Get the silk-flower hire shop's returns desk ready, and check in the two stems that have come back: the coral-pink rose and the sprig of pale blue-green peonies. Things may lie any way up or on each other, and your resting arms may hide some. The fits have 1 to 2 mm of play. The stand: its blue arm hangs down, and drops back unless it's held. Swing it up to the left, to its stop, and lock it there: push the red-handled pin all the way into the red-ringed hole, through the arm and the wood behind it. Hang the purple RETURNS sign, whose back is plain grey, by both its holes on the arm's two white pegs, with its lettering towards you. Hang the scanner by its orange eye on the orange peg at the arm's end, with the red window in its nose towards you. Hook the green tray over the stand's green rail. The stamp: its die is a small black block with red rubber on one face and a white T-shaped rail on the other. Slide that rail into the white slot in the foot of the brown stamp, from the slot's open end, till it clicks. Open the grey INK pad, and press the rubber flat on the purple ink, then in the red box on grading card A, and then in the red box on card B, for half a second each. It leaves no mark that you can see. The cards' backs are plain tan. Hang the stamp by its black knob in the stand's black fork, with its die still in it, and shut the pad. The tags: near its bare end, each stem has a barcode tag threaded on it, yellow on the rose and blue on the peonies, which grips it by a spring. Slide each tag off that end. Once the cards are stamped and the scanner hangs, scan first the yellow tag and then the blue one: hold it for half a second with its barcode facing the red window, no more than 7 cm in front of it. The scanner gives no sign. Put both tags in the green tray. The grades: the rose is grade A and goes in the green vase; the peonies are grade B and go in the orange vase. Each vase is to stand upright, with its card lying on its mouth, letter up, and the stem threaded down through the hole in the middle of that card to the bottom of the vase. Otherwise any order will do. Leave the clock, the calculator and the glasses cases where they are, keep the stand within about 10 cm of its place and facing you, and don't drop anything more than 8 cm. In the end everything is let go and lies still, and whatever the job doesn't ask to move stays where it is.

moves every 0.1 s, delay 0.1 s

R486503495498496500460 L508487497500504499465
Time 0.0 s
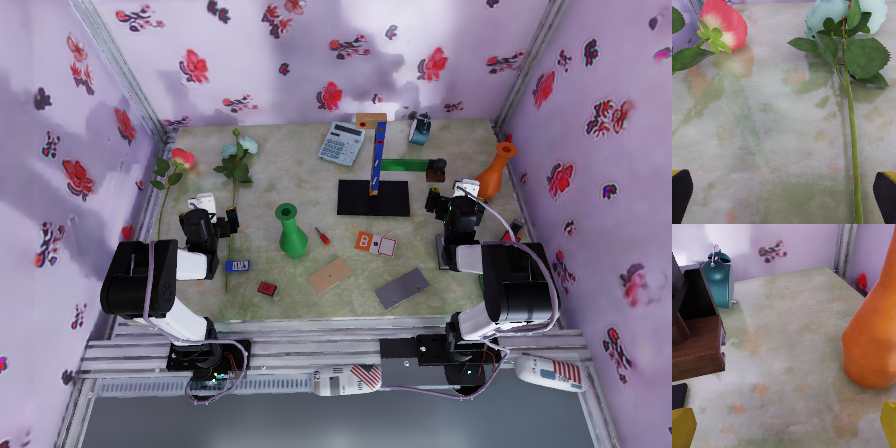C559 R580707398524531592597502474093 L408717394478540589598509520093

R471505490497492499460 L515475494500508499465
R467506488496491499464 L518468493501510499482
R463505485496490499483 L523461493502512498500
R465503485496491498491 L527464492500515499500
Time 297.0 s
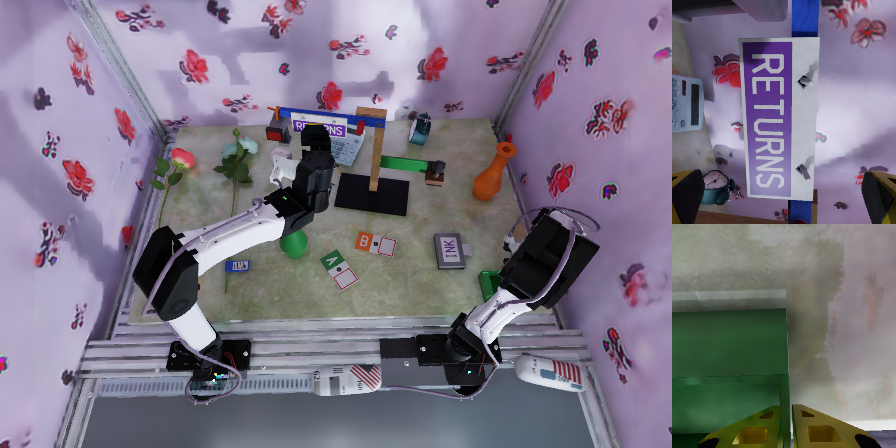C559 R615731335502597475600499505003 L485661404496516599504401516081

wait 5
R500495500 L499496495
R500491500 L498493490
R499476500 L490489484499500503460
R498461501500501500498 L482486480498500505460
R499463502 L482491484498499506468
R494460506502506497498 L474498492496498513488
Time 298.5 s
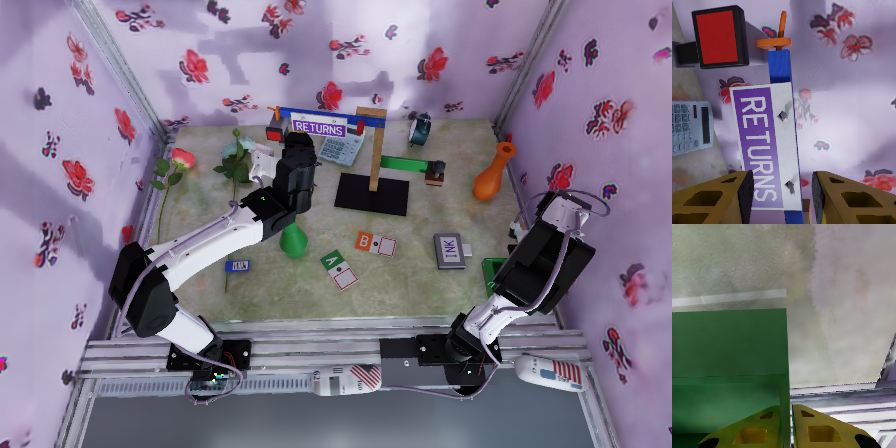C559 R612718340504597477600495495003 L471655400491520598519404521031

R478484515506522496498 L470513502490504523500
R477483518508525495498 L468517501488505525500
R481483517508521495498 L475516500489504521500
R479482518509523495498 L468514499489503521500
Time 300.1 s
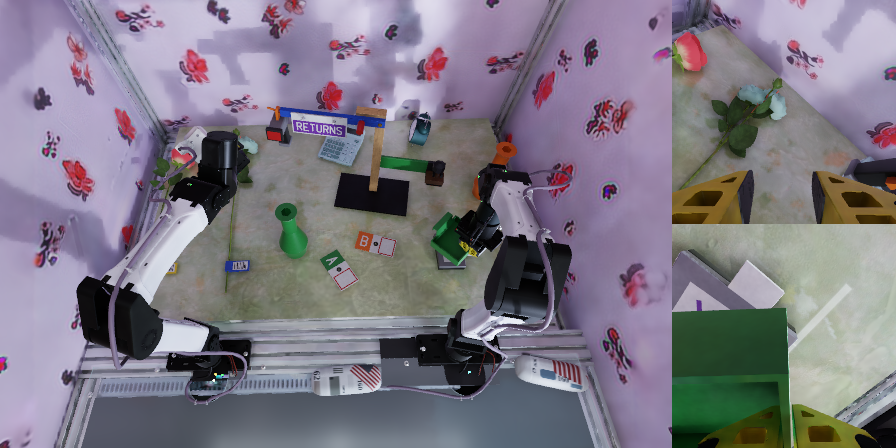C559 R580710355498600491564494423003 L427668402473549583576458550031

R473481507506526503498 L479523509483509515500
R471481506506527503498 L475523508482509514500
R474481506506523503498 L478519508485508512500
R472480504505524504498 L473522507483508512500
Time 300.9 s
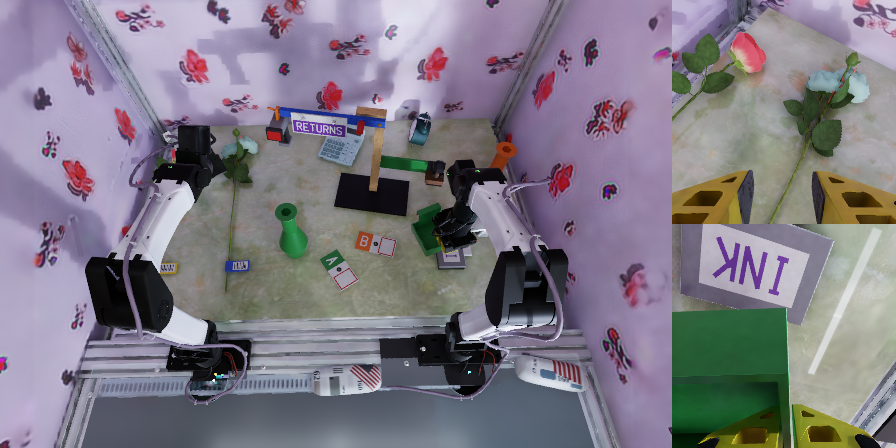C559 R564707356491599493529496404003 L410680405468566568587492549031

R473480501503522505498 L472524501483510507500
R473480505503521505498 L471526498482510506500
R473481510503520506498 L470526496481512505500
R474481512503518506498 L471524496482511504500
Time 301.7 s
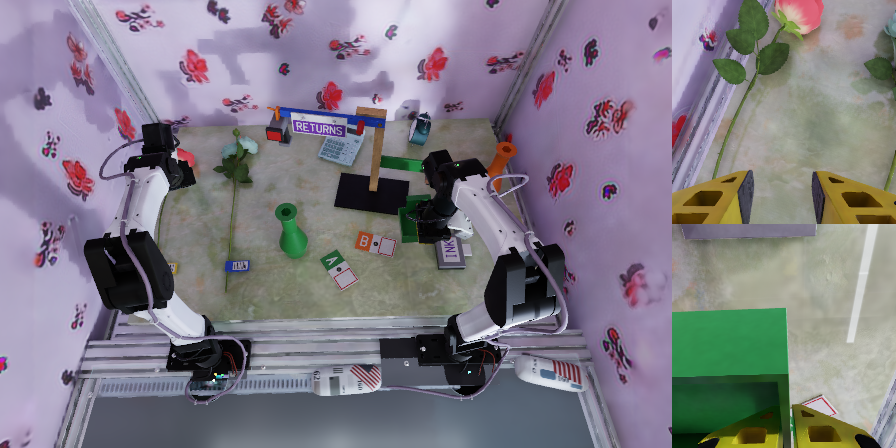C559 R549701362483598496500496400003 L388693401468582548592516536031

R474489535503511505498 L470528485482514497500
R473489537504510505498 L471528483482515496500
R474490539504510506498 L473531483483514495500
R475491540504510506498 L475534483484514494500
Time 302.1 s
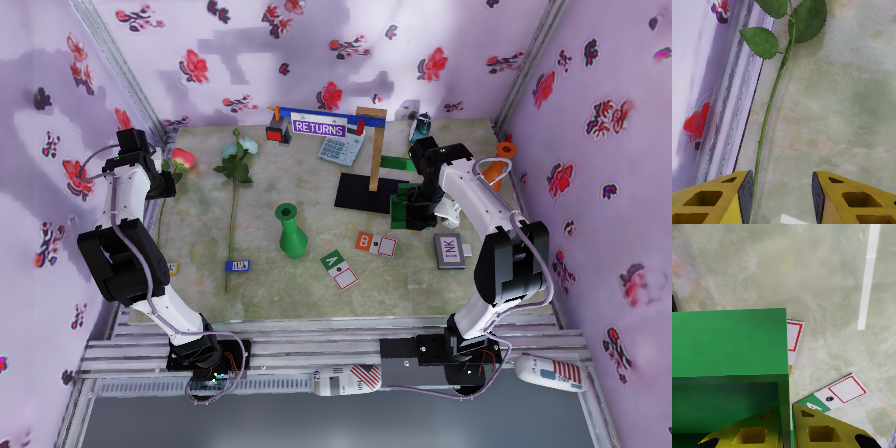C559 R543700370481598496492495400003 L376700395472589537595519525031

R477491537504509505498 L481533485487513493500
R482493538504507505498 L485536489490511494500
R487495537504505505498 L490537494493509495500
R491496533504504504498 L495536497495507495500
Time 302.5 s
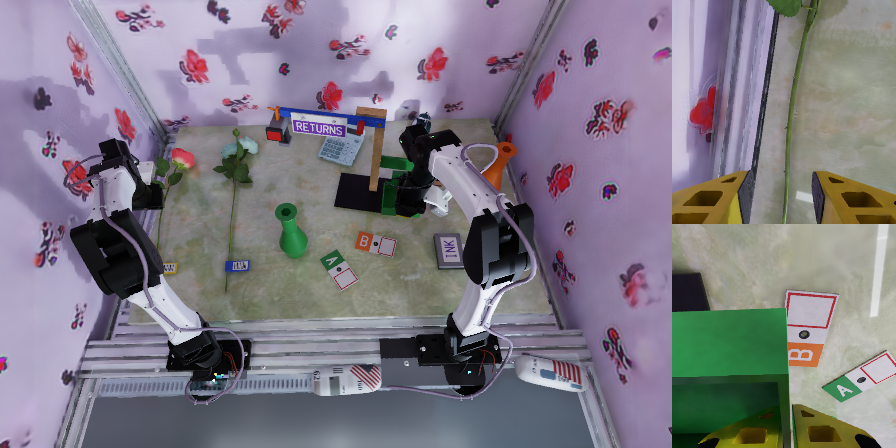C559 R538700380478598498487495401003 L369708391478593529597519515031

R496498530503503503498 L497535499497505496500
R499497528504503503498 L497530501498504496500
R501497526503503503498 L497524503499503497500
R501497520503502503498 L497521503500502497500
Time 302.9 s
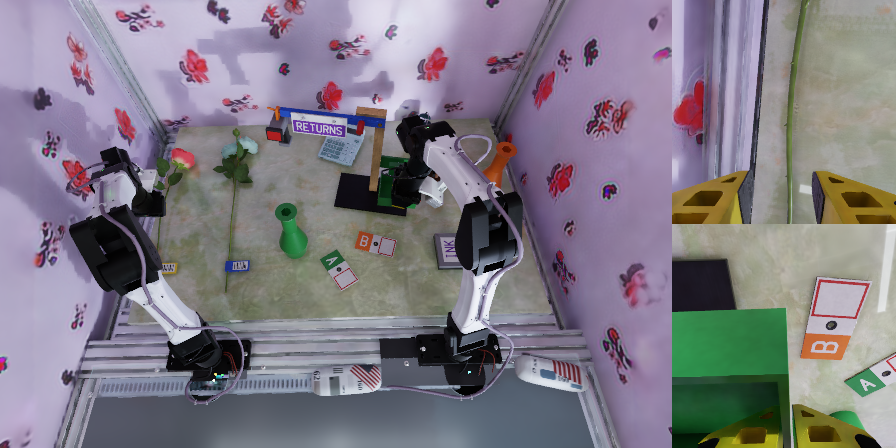C559 R538701387478597499485495401003 L369714390480594528598518512031

R500496518503501502498 L499519502500501497500
R500496516503500502498 L500517501499501497500
R500496516503500502498 L500515501499501497500
R501497515502500502498 L500514501499501497500
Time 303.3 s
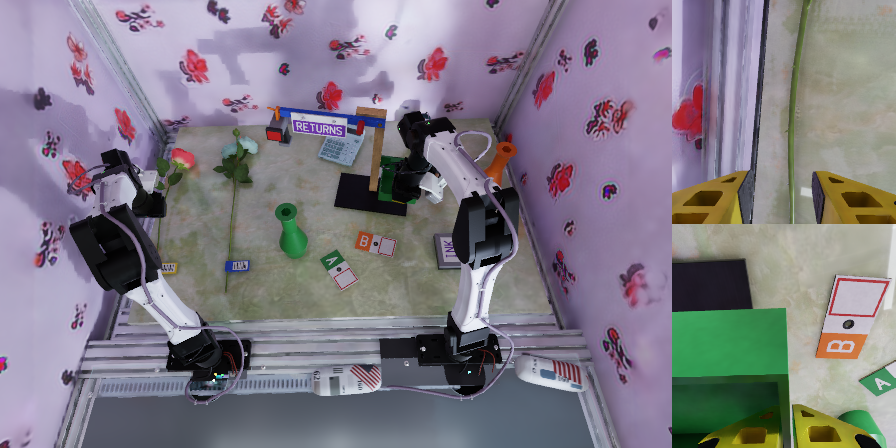C559 R538702391477597500484496401003 L368715391480594528598518512031

R501497512 L500515501499501497500
R500496511 L500515500499501497500
R500496510 L500513499499501497500
R500495509 L500508499
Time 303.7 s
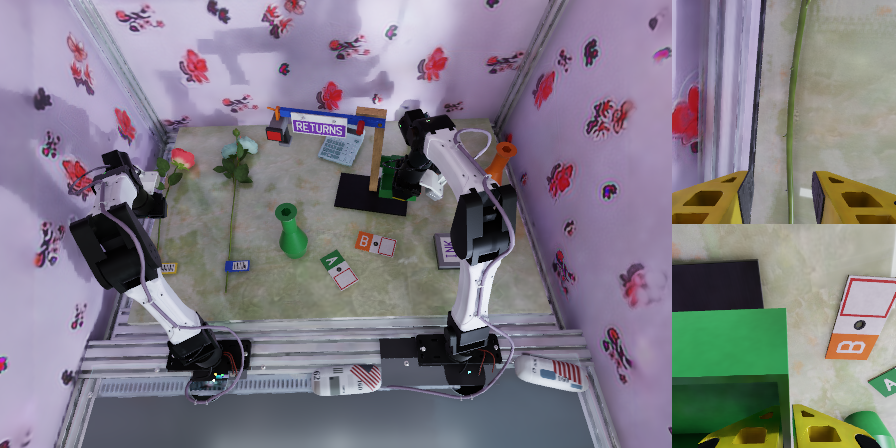C559 R539702393477597500483497401003 L368718390482594527598516511031

R500496507 L500503501
R500496507
R500497507
R500496507
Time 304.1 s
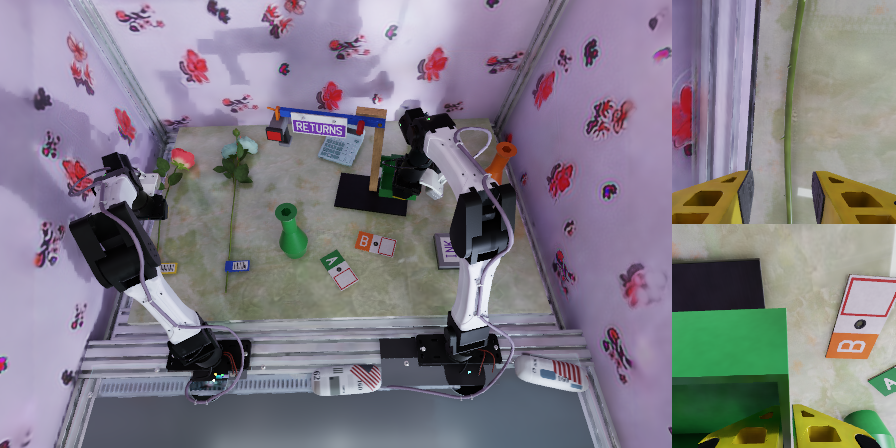C559 R539702393477597500484496401003 L368718391483594528598515511031

R500496507
R500497507
R500497507503500501498
R500498507503500501498
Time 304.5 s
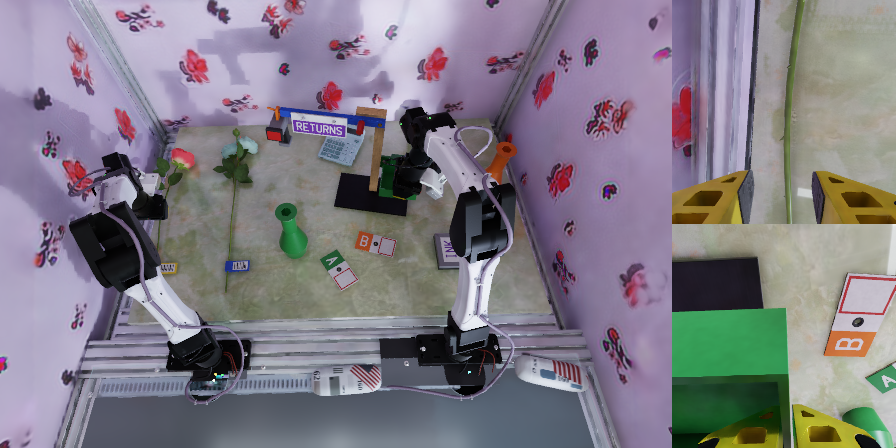C559 R539702393476597499484495401003 L368718391483594528598515510031

R500498507503500500498
R500499506503500500498
R500499506503500500498
R500499505
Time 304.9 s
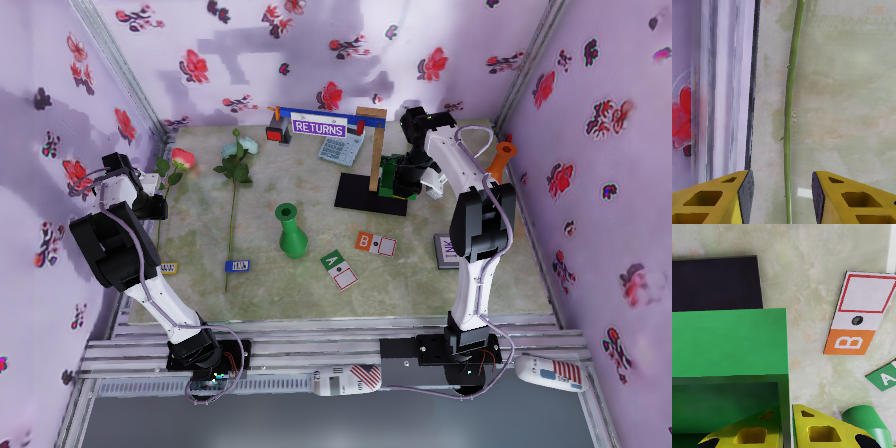C559 R539701393475597498484494401003 L368718391483594528598515510031

R500498505
R500496505
R500494505
R500494504
R500499496
R500500495
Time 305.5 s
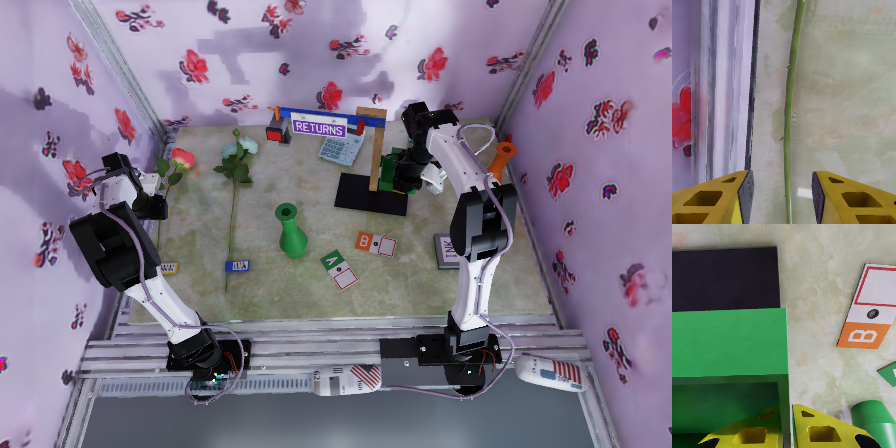C559 R539699397474597503484498401003 L368718391483594528598515510031

R500501495
R500501495
R500501495
R500501495
R500501495
R500501495
R500502495
R500503495
R500506495
R500508495498499500498
R500510495
R500512495
R500513495
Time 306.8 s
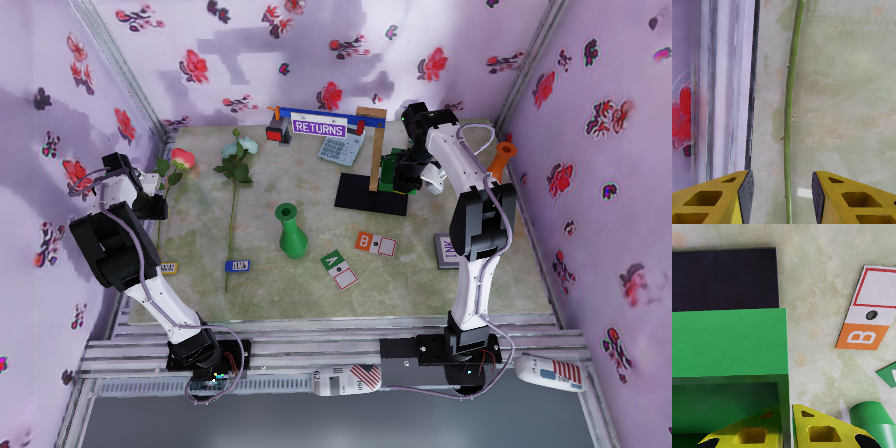C559 R539700396474597502484498401003 L368718391483594528598515510031

R500512495
R500510496
R500509496
R499509497
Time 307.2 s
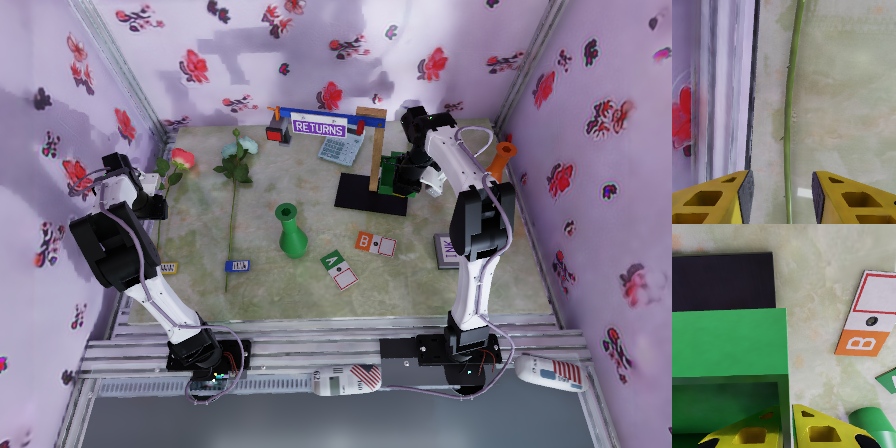C559 R539702396475597502485498401003 L368718391483594528598515510031

R500509496
R500509496
R500509496
R500508495
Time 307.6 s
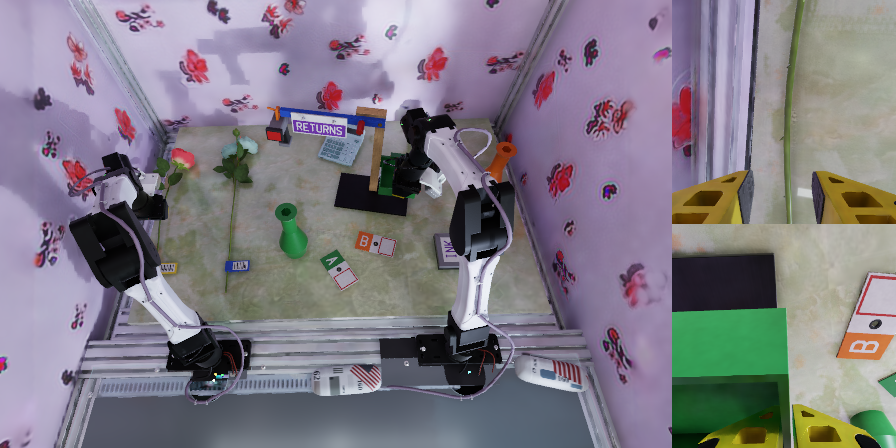C559 R539704396475597502485498401003 L368718391483594528598515510031

R500507495
R500506495
R500504496
R500503496
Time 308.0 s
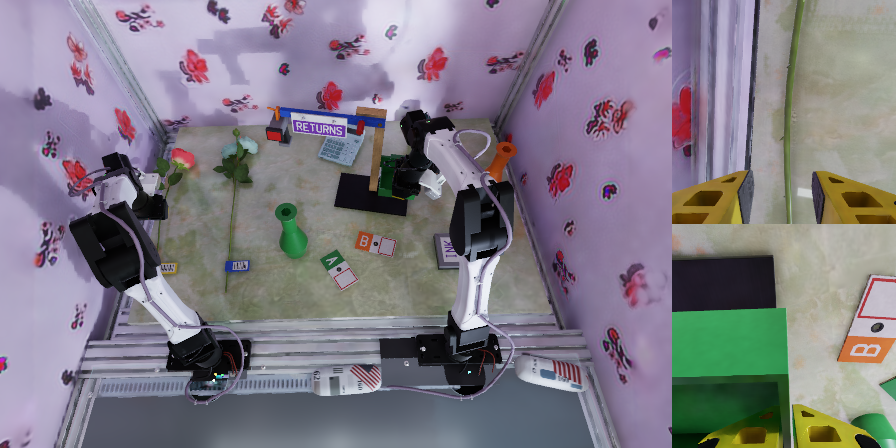C559 R539705396475597502485498401003 L368718391483594528598515510031

R500503495
R500503495
R500502495
R500502495
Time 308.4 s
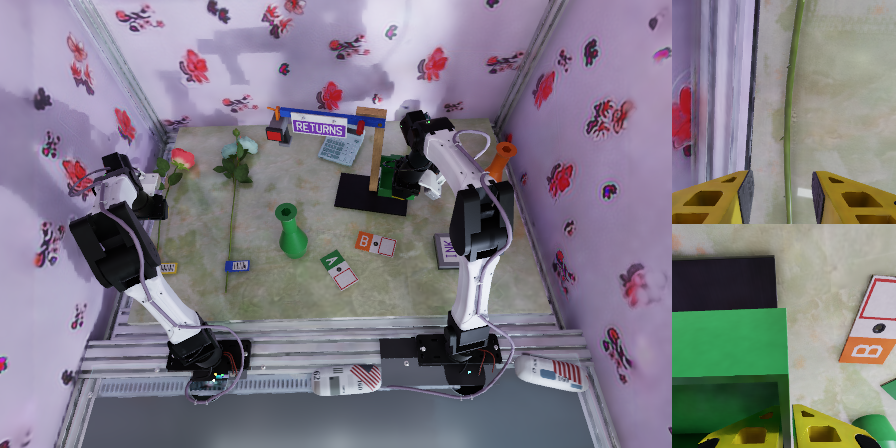C559 R539706396474597502485498401003 L368718391483594528598515510031

R500501495
R501501495
R501501495
R501501495
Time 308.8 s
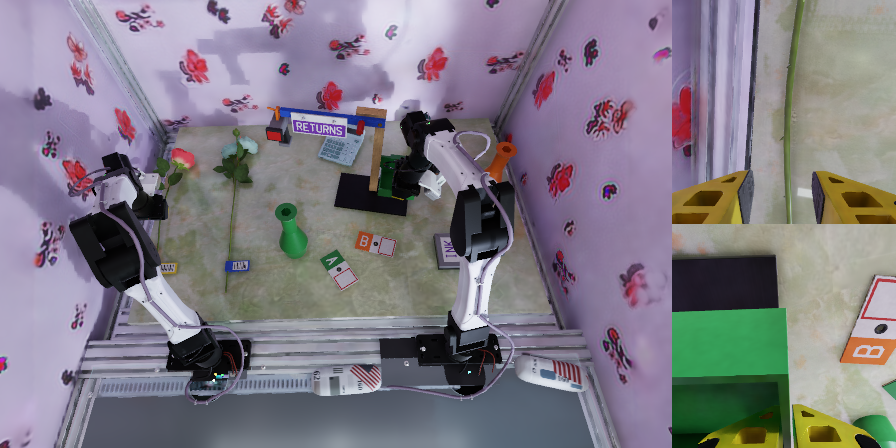C559 R539706396474597503485499401003 L368718391483594528598515510031

R501501495498501500520 L500502500500500499500
R501501495498501500520 L500505501500501498500
R500499497498500501515 L499512504500501496500
R499495501 L498517506501502495500
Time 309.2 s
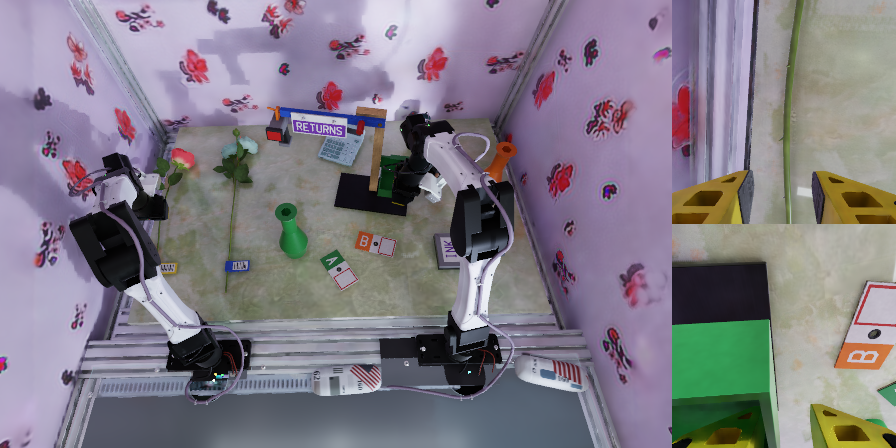C559 R539708395475597500485496401022 L368720391483595527598514510031

R499494503 L498520509503502495500
R499494504 L497518513505502497500
R499490504 L497516516506502498500
R500488503 L497514517506502499500
